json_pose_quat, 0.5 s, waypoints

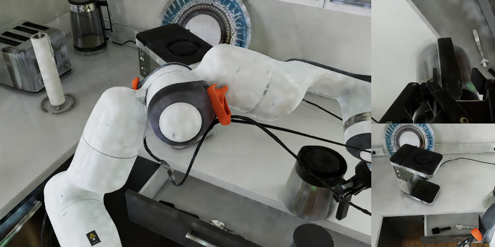R 639 130 148, -13 31 -94, -93 -36 1, 55. Camera 193 -501 909, 4 78 -63, 100 -5 0
{"arm": {"position": [0.639, 0.130, 0.148], "rotation": [0.092, -0.811, 0.560, 0.141], "gripper": 0.055}}

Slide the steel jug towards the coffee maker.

{"arm": {"position": [0.640, 0.138, 0.140], "rotation": [0.135, -0.806, 0.540, 0.203]}}
